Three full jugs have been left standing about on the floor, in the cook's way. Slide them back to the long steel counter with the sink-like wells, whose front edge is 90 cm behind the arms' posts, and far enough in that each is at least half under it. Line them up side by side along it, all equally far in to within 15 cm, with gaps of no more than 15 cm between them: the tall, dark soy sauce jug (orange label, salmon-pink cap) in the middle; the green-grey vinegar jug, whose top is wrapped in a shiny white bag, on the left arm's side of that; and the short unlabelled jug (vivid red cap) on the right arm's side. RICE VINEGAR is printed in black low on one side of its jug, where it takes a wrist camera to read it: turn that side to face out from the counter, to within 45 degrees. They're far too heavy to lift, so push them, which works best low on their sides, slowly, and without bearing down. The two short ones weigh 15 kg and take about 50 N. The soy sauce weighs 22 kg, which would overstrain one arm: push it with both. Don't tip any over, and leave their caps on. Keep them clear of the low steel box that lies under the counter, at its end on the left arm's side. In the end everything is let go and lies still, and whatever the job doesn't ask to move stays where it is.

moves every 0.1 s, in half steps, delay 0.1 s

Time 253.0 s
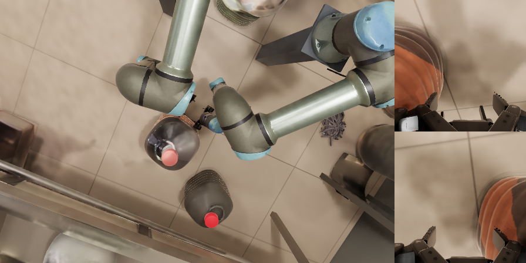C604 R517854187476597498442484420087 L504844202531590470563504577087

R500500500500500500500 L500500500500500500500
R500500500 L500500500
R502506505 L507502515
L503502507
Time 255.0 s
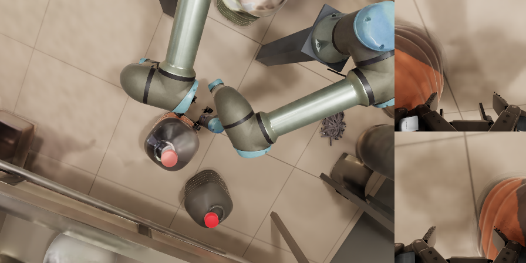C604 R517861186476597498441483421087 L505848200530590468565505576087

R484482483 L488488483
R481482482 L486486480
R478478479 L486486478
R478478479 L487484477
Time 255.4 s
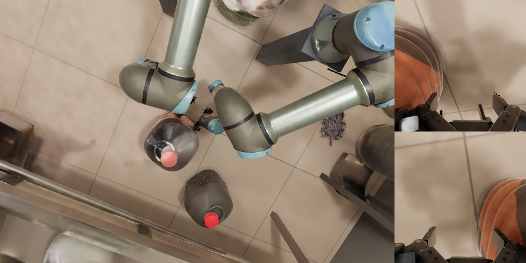C604 R517860185476597498441484421087 L504848199530590469565504576087

R476478480 L487484475
R471474474 L487482475
R473474475 L483482472
R468472473495500504500 L486482473
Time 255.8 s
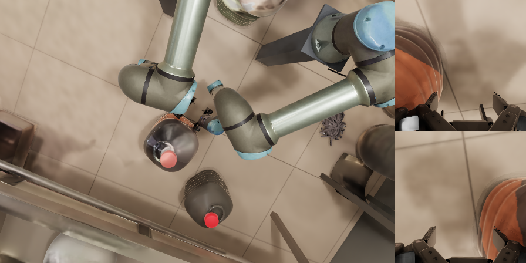C604 R517859185476597498441484421087 L504847199530590470565504576086

R471472469 L483482472495500502500
R471474476495500504500 L486482473495500502500
R471472469 L483480468
R500500500500500500500 L500500500500500500500
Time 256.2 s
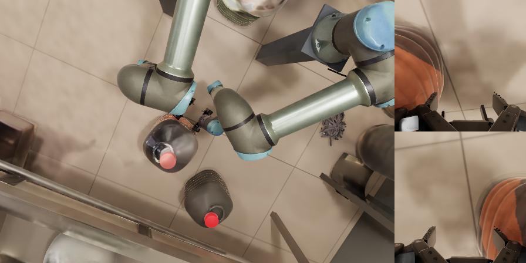C604 R516858185476597498441484421087 L503846198530590469565505576086

R500500500
R508510512 L502500504
R506510508
R506506508
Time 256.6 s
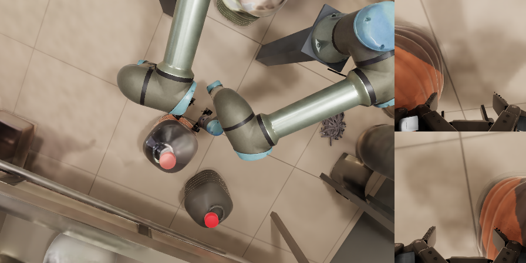C604 R516858185477597498441484421088 L503846198530590469565505576087

hold
R494492496499496503500 L493492494498496501500
R485484491497492503500 L488486488496494502500
R484482490497494503500 L486484484496494502500
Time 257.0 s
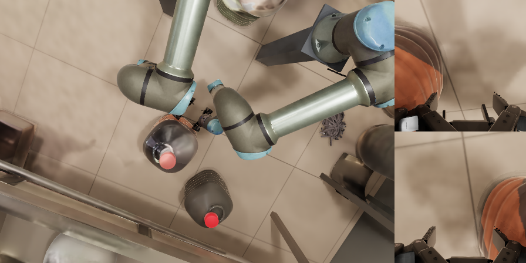C604 R516858185476597497442483420088 L502846198530590469564505577087

R484484490 L489488485
R490488492 L487488482
R491488491 L486486480
R491490491 L485484476
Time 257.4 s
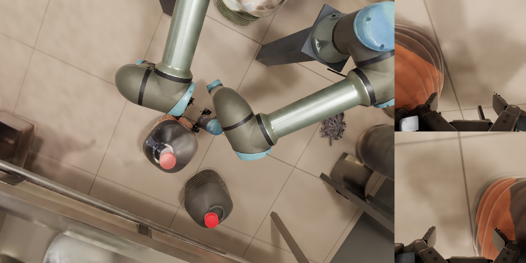C604 R514856184475597496443482420088 L502845198531590470562505578087

R493490490 L484482474
R491488489 L483480472
R487486486 L480478470
R484484485 L479478468
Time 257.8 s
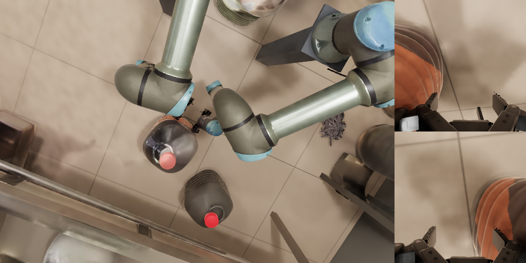C604 R514855183476597497443483420087 L501845198531591471562504578086

R484484485 L480478465
R484482485 L481478467
R484482485 L483478466
R484482485 L481478467495502502500
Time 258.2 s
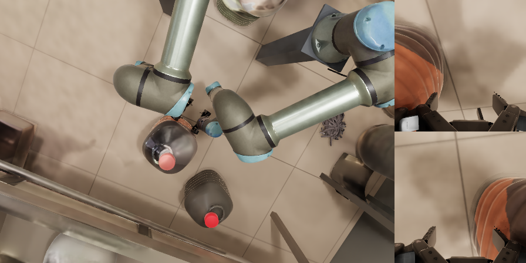C604 R514854182476597497443483420087 L500844197531591471562504578086

R484484485 L483478466495502502500
R482482484 L480476461
R482482484 L480474465
R479478483 L480474465
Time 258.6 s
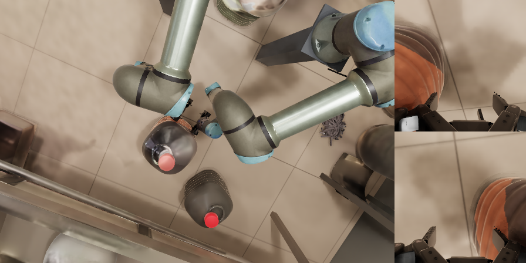C604 R513853181476597497443484420087 L500843196530591471562504578087

R479478483 L479468468
R477476478 L480470470
R468470473 L467456447493502503500
R471472474 L470460452495500502500
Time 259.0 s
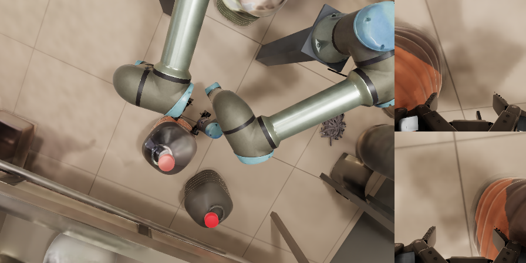C604 R514852181476597497443484419087 L500842196531591471562504578087

R471470474 L477474464495500502500
R472472471 L476472462495500502500
R500500500500500500500 L500500500500500500500
R500500500
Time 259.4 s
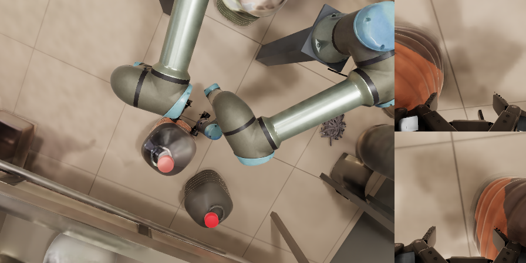C604 R512850180476597497443484420087 L498841195530591471562504578087

R508516512 L507508510
R505514506 L507508510
R501506502 L506506508
R500510504498498501500 L502510505498498501500
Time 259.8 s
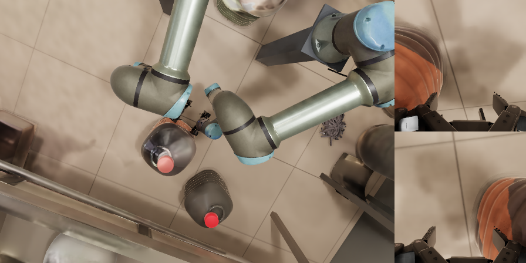C604 R513852181477597497443484420087 L499841195531591471562504578087

R500522509499496503500 L503522507496498502500
R501532513497494503500 L507532510496496502500
R500528511499494503500 L508528507496496502500
R500530509 L507530506
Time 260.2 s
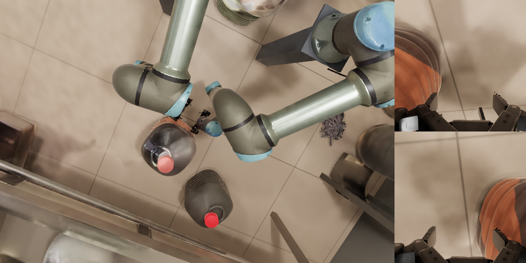C604 R514856183475597495446482418087 L499845197530590470561506579087

R498532505 L505532502
R500538504 L503534501
R502526504 L503524501
R496512495 L497510493
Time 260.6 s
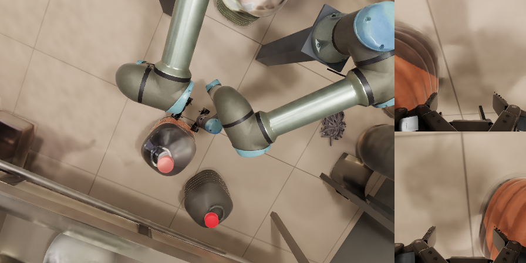C604 R513862184475597495446482418087 L500851197530590469560507580087

R490500487 L492502486
R485492482 L487494482
R485486482 L486486480
R484482485 L490484483
